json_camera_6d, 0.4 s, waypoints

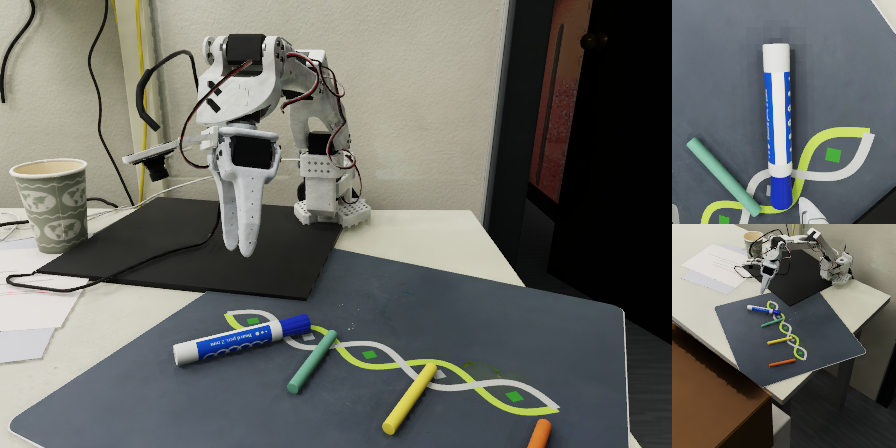R -81 12 433, -7 100 3, -43 -6 90, 38. Camera 265, 1 -93 -36
{"arm": {"position": [-0.081, 0.012, 0.433], "rotation": [-0.899, -0.051, -0.436, -0.433, -0.060, 0.900], "gripper": 0.038}}

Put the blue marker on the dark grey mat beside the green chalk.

{"done": true}
